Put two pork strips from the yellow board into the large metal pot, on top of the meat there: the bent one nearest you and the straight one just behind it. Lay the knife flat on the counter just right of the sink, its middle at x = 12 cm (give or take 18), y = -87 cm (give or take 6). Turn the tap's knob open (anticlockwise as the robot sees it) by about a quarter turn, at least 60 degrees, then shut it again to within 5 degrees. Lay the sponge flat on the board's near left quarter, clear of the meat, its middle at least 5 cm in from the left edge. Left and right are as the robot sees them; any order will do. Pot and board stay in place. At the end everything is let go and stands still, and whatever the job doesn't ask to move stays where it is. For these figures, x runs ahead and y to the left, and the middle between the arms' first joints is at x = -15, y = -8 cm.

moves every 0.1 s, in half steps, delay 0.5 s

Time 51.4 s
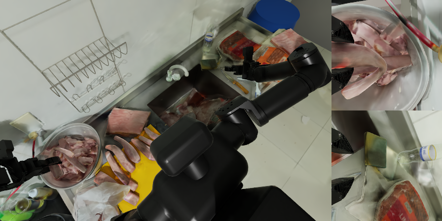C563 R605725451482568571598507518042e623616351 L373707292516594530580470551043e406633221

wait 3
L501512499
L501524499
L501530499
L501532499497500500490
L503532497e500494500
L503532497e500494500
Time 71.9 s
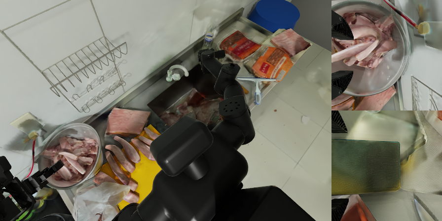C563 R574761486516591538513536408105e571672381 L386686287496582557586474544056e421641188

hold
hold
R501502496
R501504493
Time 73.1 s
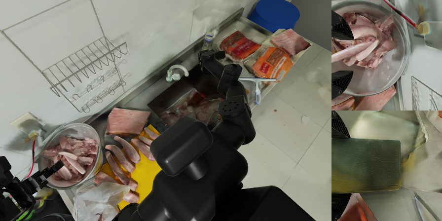C563 R574762485516591539513537408084e575673380 L386686287496582557586474544056e421641188

R494492497
R487480496
R490464499
R496452501
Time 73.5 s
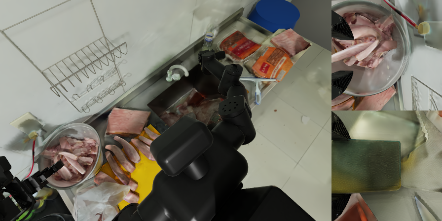C563 R575762485516591538513537408083e576673380 L386686287496582557586474544056e421641188

R500468503
R497488503
hold
hold
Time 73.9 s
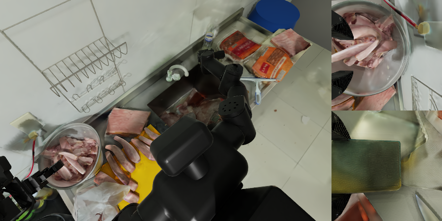C563 R573759484517591538513536408083e577672380 L386686287496582557586474544056e421641188

hold
hold
hold
hold
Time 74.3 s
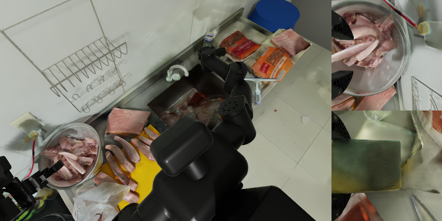C563 R573755484517591538513536408083e581671380 L386686287496582557586474544056e421641188

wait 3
R500478489500494497490
R498456476500490494490
R498444453500478489490
R493444432498470484490
R495444422498466482490
R493446421497464480490
R495446419498466479490
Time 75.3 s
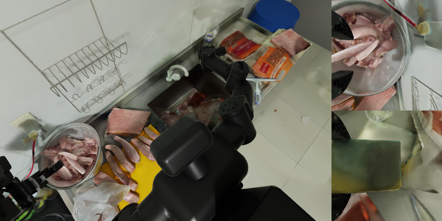C563 R573750483517591539516536408083e587667379 L386686287496582557586474544056e421641188

R496446418498466479490
R495446419497466480490
R495444419497466480490
R495444419497466480490
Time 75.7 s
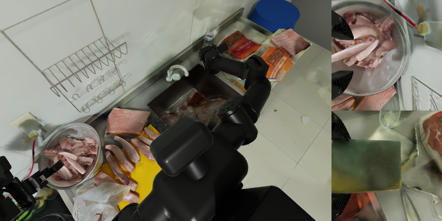C563 R571738469519589542540532414083e603655375 L386686287496582557586474544056e421641188

R495446419498466479490
R496444421500466480490
R495446419498466482490
R495442422498466482490
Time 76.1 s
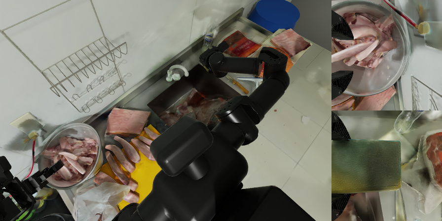C563 R570726454520587546563524426083e612639369 L386686287496582557586474544056e421641188

R492440422498466482490
R493440424500468480490
R493440424500468480490
R492440422498466482490
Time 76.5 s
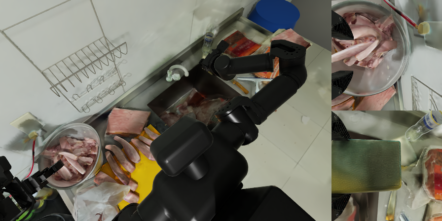C563 R569715438521584550581513443083e617622362 L386686287496582557586474544056e421641188

R492438425500466483490
R494462458501482490490
R498486487
hold
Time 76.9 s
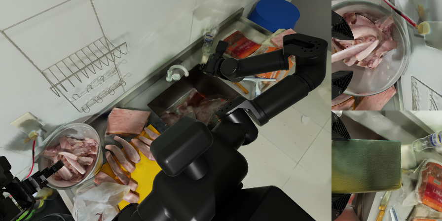C563 R567703422520582553593500464083e618607351 L386686287496582557586474544057e421641188

hold
hold
hold
R494502500499498501490e501502501
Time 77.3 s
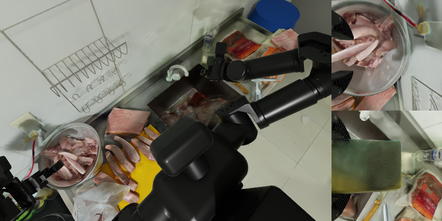C563 R566696413519581556597493478083e619598341 L386686287496582557586474544057e421641188

R476508502499490504490e504510507
R449516504499482510490e509522517
R422524503499474516490e512536525
R398530496499464521490e513548532
R375534488498456525490e512560539
R357534473498450528490e509570548
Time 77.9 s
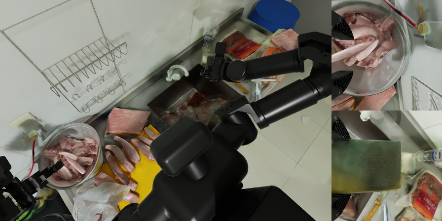C563 R564696413516581556598494481083e619600343 L386686287496582557586474544057e421641188

R339530456498444531490e502580555
R325528431496436533490e494588558
R319522408496430533490e483594564
R321516380496426533490e470600566
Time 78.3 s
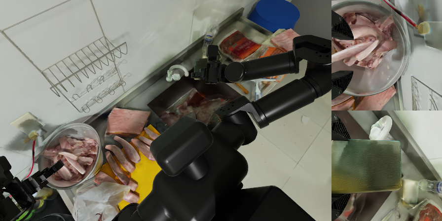C563 R544702412490582556600508506083e621609349 L386686287496582557586474544057e421641188

R328510353498420534490e457602564
R343506326498416531490e443602565
R365506305499414527490e426598562
R389504290503410525490e409594559
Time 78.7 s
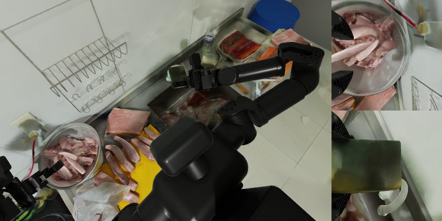C563 R509707399449575541582530549083e619625360 L386686287496582557586474544057e421641188

R420512283505408521490e398588551
R451522283506406517490e385578544
R481530295511408511490e373566536
R507542312516410507490e365554528
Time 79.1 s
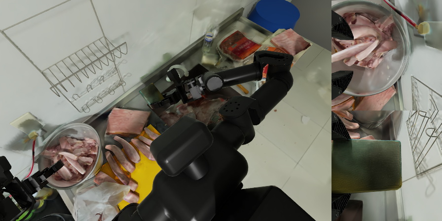C563 R477708364420560499532543584083e608645372 L386686287496582557586474544057e421641188

R523552336521414504490e359542516
R537562364525418500490e356532505
R544564392530422495490e357520495
R541566423534428494490e358510485
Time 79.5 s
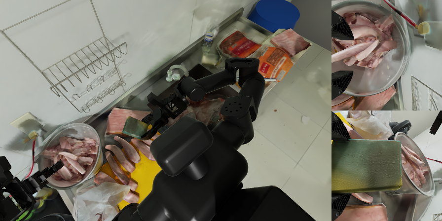C563 R466713320431552450466538586083e586661381 L386686287496582557586474544057e421641188

R536564449537436494490e367500477
R529558470538444495490e376492469
R521550487540450497490e386486462
R510542498538458495490e396482458
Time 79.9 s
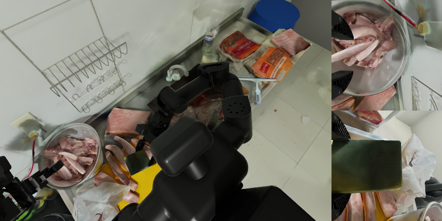C563 R474725291469564429422525557083e559668383 L386686287496582557586474544057e421641188

R503532506537464497490e407480455
R496524510535470498490e420480456
R495516511531476500490e433482457
R492510509525482500490e447482463
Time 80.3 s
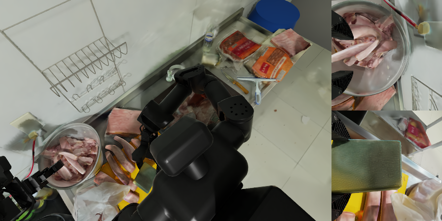C563 R480737284500582443405517525083e534667377 L386686287496582557586474544057e421641188

R493506507520488500490e460484470
R492504506516492501490e471488478
R496502504510494501490e484494488
Re494498494
